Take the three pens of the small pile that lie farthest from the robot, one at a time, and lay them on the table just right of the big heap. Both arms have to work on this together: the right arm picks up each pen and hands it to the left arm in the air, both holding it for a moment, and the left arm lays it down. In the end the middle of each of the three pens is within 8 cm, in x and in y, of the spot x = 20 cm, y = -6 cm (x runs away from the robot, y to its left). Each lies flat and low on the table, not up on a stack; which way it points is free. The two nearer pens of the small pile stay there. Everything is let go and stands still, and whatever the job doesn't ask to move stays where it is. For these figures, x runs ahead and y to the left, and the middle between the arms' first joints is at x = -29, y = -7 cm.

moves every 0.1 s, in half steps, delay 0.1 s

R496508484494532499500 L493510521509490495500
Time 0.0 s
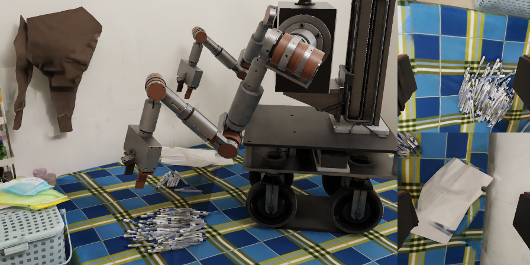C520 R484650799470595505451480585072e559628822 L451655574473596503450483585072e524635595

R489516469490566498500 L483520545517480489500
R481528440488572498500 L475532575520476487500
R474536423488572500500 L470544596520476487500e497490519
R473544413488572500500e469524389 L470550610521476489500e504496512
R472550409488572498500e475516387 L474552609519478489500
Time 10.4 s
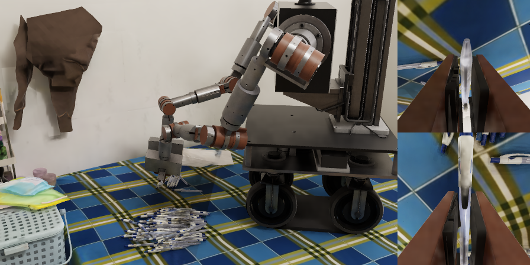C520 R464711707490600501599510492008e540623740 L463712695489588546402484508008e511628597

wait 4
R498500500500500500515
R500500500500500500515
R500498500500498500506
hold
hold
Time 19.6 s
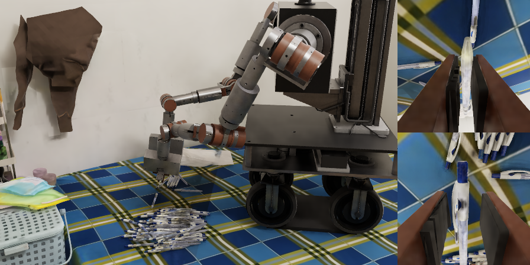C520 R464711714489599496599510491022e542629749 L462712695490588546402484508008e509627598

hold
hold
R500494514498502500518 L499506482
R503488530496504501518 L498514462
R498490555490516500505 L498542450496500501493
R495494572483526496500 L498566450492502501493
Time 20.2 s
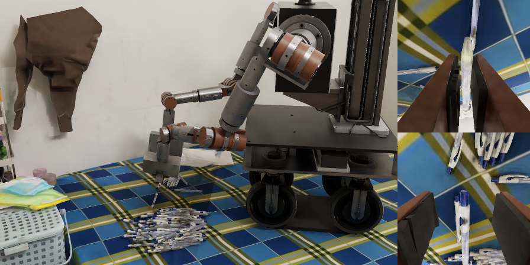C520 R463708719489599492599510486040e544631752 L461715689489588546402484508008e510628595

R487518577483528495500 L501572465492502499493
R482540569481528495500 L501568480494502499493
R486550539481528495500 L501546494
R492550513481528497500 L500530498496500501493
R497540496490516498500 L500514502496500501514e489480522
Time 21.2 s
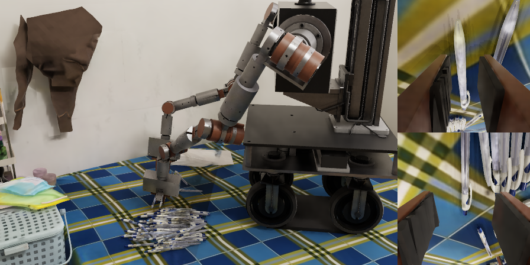C520 R460722732490597477591499458040e542632760 L461731684490591541402484511019e508624601

hold
R498512500500500500479 L500478500502498500500
R496524503500500500479 L500456502504498499500
R498530498500500500492 L500432500506500499519
R495532495 L501414506506498499519
R497524494 L502414516504498501506
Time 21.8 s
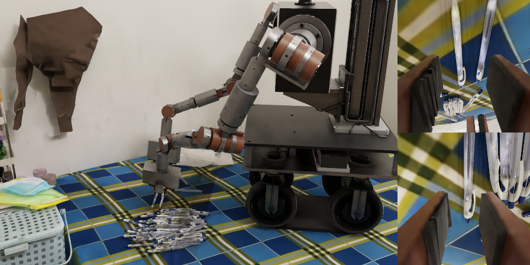C520 R459728731489597477591500458021e540631760 L461717685490590543402485509037e508628592

R497514496 L506418527504500501500
R498508498 L505446532506498499500e516508514
L505474534e524508525
L507492521
L503498506
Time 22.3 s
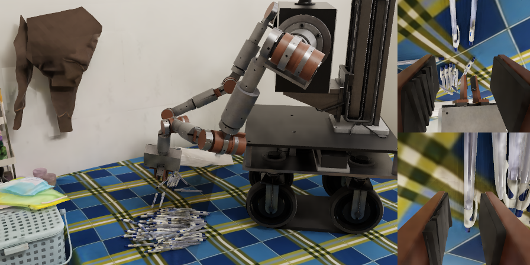C520 R459730731489597476591500458020e538629760 L463705692490588546401485508038e509629591

hold
hold
hold
R502504498
R501506496
R499510496
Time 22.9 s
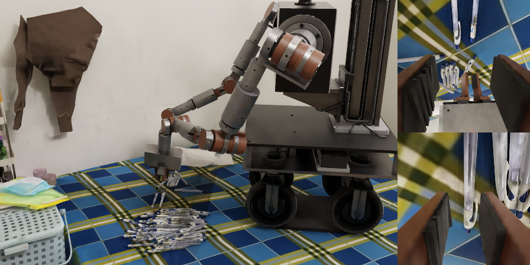C520 R459730731489597477591500458020e537629760 L463705692490588546401485508038e509629592

R498514498
R493508505498500500500
R488502514496500503500
R495500523500500500500
R508502527
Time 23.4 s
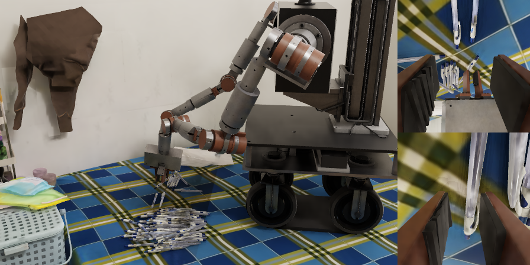C520 R457732732488596475591500458020e535627761 L463705692490588546401485508038e509629592

R513502530
R515504532
R511504519
R505502505
hold
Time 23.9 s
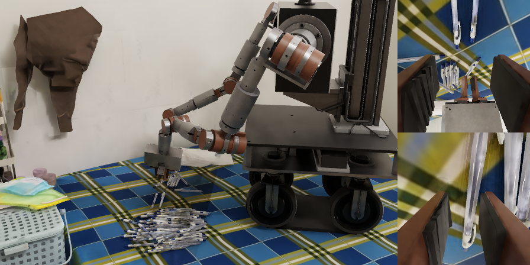C520 R459732739489597476591500458020e538630764 L463705692490588546401485508038e509629592

hold
hold
R500500500502500500480
R500500500502500500480
R500500500500500500493
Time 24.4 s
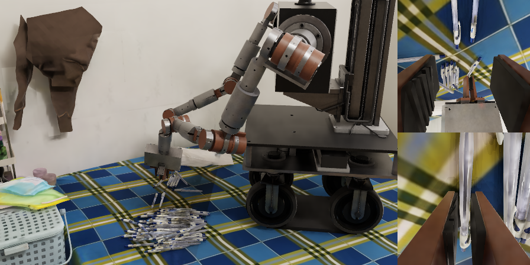C520 R460732739489597477591500458008e539630763 L463705692490588546401485508038e509629592

R500500500500500500493
R500500500500500500493
R500482498
R500464498
R503438479500490502493
R506418463501480506493
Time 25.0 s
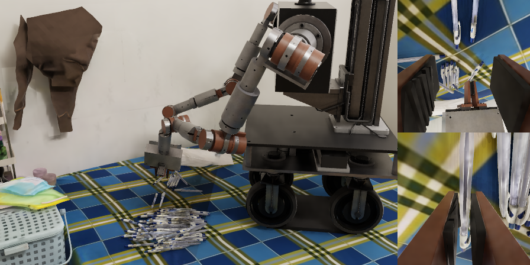C520 R460727738489597477592500460008e541632763 L463705692490588546401485508038e509629592

R506424432503478508493
R508438410503478508493
R513458397501476508493
R511476399501476508493
R508490422501476506493
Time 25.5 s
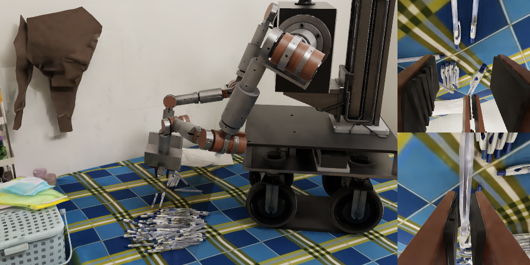C520 R463711715488596476598507481008e546633755 L463705692490588546401485508038e509629592

R506494445501476506493
R502498475501488504493
R501500494
hold
hold
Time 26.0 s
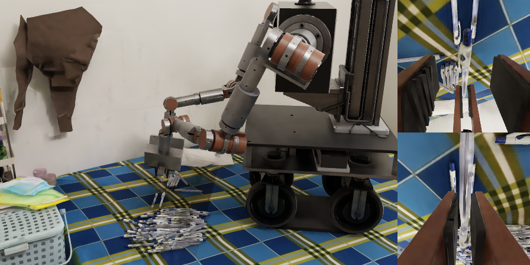C520 R464710707488596475599510492008e546632751 L463705692490588546401485508038e509629592

hold
L497510507502500500488
L494520511502500500488
L496524513500500500495
L496522515
L498518510
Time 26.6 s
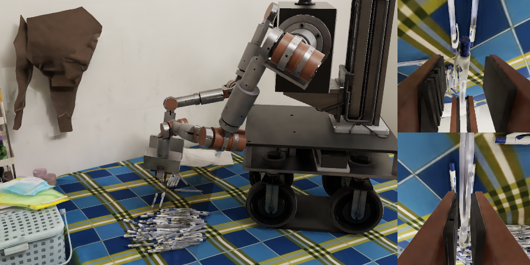C520 R464710707488596475599510492007e546632751 L462710693490588547401485507026e509628595

L497514509
L499508504500500500474
L500500502500500500474
L500498502500500500492
L500500500500500500493
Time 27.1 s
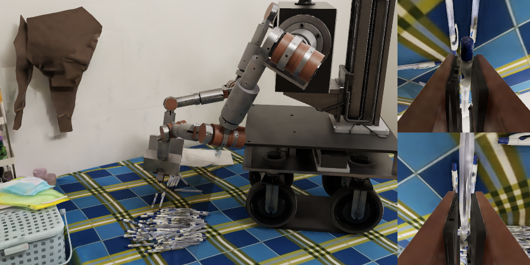C520 R463710707487596475599511493008e546632751 L462712695490588546402484508008e509626598

L500500500500498500493
hold
hold
hold
hold
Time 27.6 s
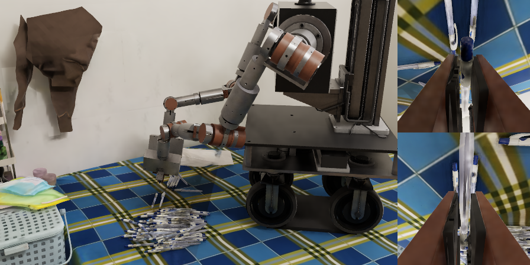C520 R463710708487596475599511493008e546632751 L462712695489588546402484508008e509626598

R500500500500500500515
R500498500500500500515
R500500500500496500507
hold
hold
hold
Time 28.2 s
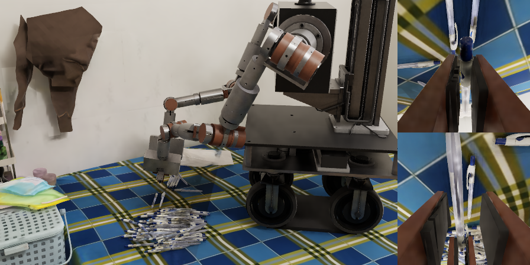C520 R464710708488596475599510492022e546632752 L462712695489588546401485507008e510627597

R501492520500500500518 L508504487
R502486542500500500518 L516506473
R504478568500500502505 L522524458495502497493
R509474586 L526536456493502497493
R508474592 L523554462495502497493
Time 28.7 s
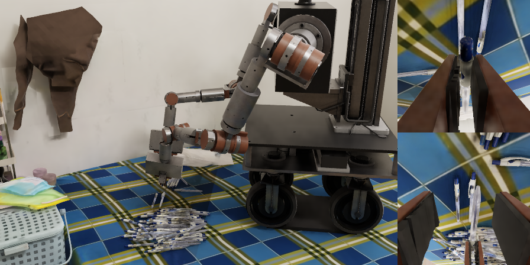C520 R464706718487596475599511492040e548635757 L465715689490589545401485508008e511630593

R505472588 L519568467495502497493
R506478566 L513560478493502497493
R503484546 L508552489493502497493
R501494522 L504534497
R499498506 L502522500497500496493
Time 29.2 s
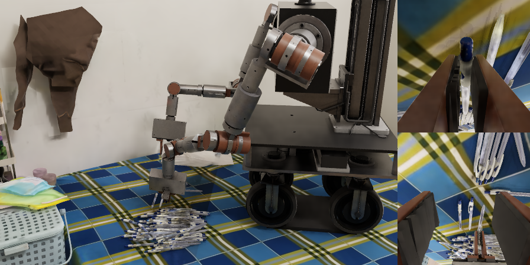C520 R465700735487596475599511491040e551638767 L469730683494591541401488510008e513630594

L500512500498500498514e488486516
L498502502500500500511
hold
hold
hold
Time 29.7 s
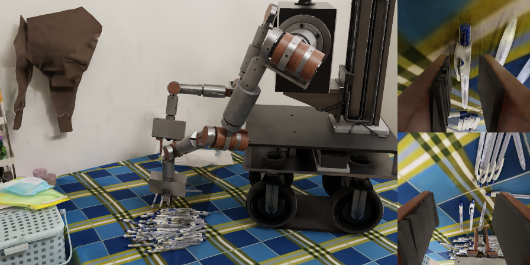C520 R465700736487596475599511491040e551638768 L469732683495591540401490511019e511629596

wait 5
L500480500
L500460498
L497436490500500500521
L497422480500500500521
L494422475500500502506
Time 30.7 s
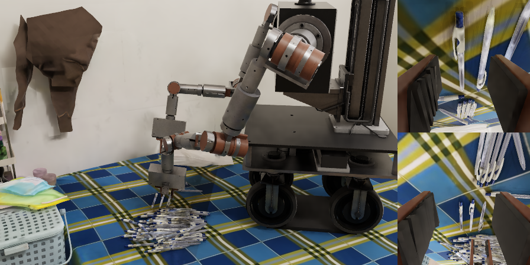C520 R465700736487596475599511491040e551638768 L468721682495591540401490511037e510631590

L495428468
L496446474e512516472
L495464481e520516487
L501484492
hold
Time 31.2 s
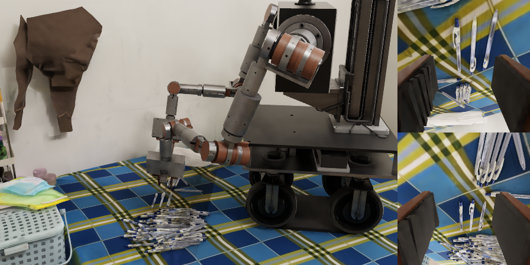C520 R465700736487596475599511491040e551638768 L468707675494592540401489510040e511634580

hold
hold
hold
hold
hold
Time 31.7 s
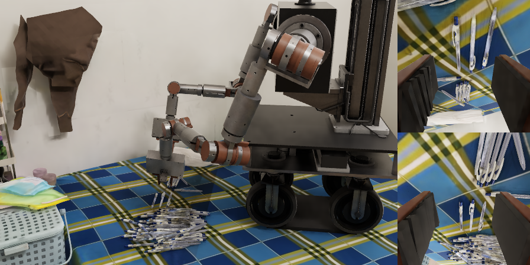C520 R465700736487596475599511491040e551638768 L468707676494591540401489510040e511634580

hold
hold
hold
hold
hold
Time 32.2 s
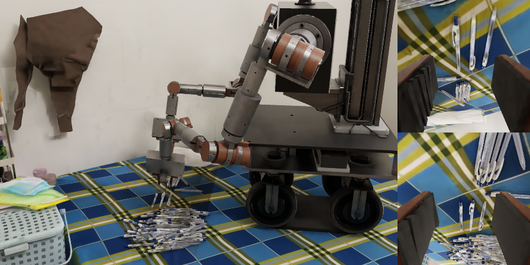C520 R465700736487596475599511491040e551638768 L468707676494591540401489511040e511634580

hold
hold
hold
hold
hold
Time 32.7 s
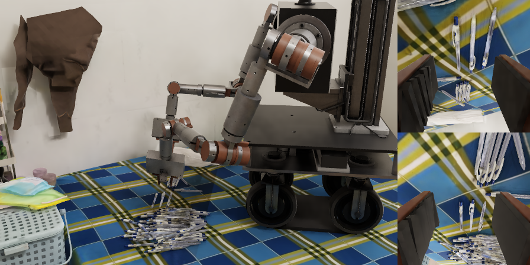C520 R465700736487596475599511491040e551638768 L468707676494591540401489511040e511634580

done
